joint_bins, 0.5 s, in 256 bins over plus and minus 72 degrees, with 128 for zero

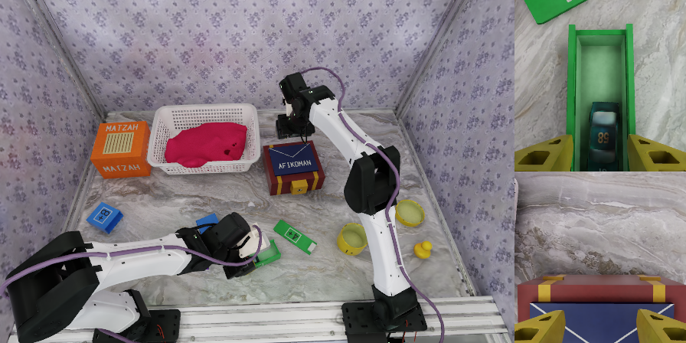R joints 22 136 132 -63 6 14, 518 -110 137, 40 5 -91, 12 -99 0, 45. L joints -59 80 34 -13 6 10, 153 34 50, 19 -49 -85, -93 -37 0, 33. Camera -122 35 848, 57 -4 -82, -4 -100 2

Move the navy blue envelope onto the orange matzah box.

128 128 128 128 128 128 124 131 103 135 94 130 131 88
